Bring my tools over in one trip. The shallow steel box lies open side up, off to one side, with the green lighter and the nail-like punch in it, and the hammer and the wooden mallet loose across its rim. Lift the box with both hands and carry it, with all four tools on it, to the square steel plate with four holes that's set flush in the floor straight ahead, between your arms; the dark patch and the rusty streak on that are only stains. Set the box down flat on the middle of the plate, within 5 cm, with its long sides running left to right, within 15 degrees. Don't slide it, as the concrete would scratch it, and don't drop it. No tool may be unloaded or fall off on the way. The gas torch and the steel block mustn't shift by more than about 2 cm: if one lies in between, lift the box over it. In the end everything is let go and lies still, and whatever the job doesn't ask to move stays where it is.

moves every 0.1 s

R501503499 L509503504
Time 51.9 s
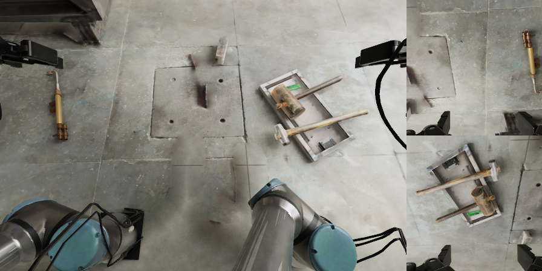C569 R589588325503586550400502503088 L408590332502588547400499506087

R502506498499501500500 L519506507500502500500
R504512496499503501500 L537511514500504500500
R506516494498504501500 L553516520499505500500
R508522491498506502500 L572522527499508501500
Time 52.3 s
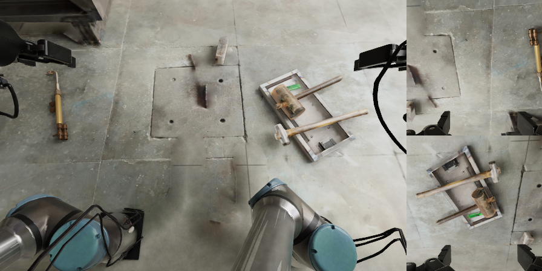C569 R590590324503587550400501504088 L416592335503588546400500508087

R510527490497508502500 L586526532499510501500
R511530488496509503500 L596530535499512501500
R511533488496511503500 L602532537499513501500
R511534487495512503500 L605533538498515501500
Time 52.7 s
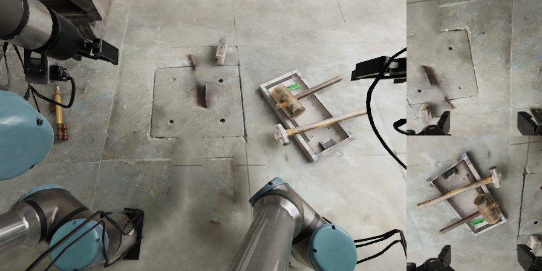C569 R592597322505588547401499511088 L438599343507589545402499518087

R511535487495513503500 L607534538498516501500
R512535487494513504500 L608534538498517501500
R512535487494514504500 L608533539498518501500
R512536487494515504500 L608534538498519501500
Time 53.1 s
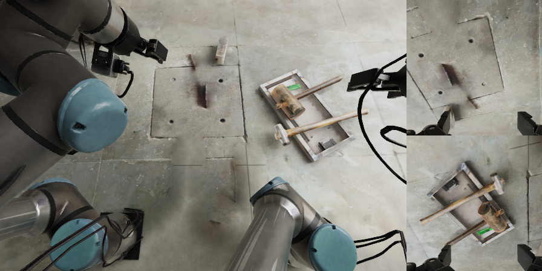C569 R595604319506590543402497521088 L460606351511590542404498529087

R512536487493516504500 L608535539498520501500
R512537487493517504500 L608536539498521502500
R512537487493517505500 L608536539498521502500
R511538487492517505500 L608537539498521502500
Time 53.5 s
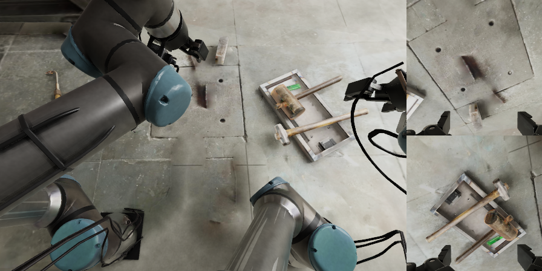C569 R598614315509593536407495536088 L489615361518591538412498547087

R511539487492518505500 L608537538498521501500
R511540487492518505500 L607538538498521501489
R511540487492519506500 L607538538497521501489
R511541487492519506493 L607539538497521501481
